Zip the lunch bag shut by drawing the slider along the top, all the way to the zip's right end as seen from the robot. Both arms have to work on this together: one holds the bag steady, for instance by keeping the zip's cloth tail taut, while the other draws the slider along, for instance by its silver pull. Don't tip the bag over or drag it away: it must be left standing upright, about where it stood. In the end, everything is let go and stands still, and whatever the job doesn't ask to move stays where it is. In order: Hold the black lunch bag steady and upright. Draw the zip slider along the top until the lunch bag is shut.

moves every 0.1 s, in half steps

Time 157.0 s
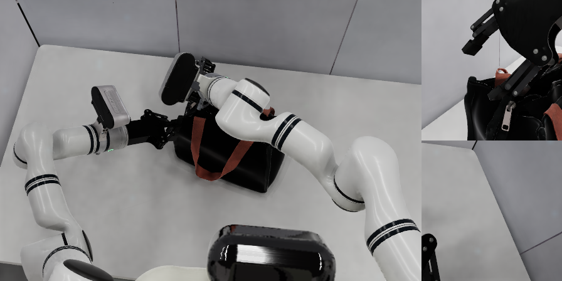C565 R489748411473574561543452577060e552684326 L481763390576550540547500412007e438721308

R518520502500512496500
R516518500500510498500
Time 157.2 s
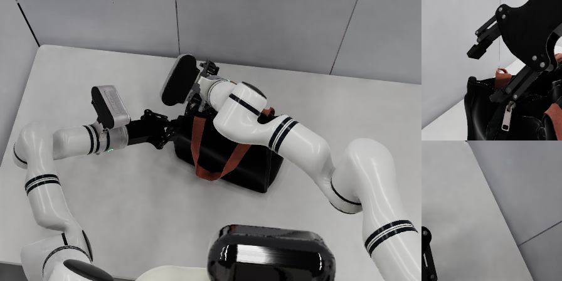C565 R491750411476575562546452575060e551684326 L481763390577550540547500412007e438721308

R514518499500508498500
R510522499
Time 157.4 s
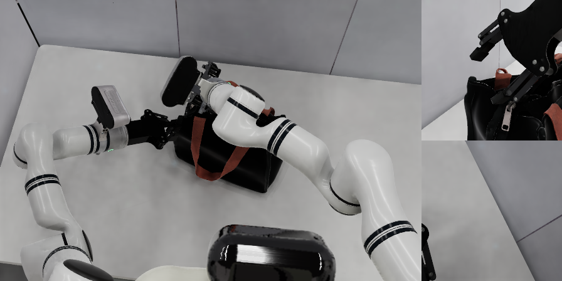C565 R492752411478575562547452574060e551685326 L481763390577550540547500412007e438721308

R506526499
R510516497
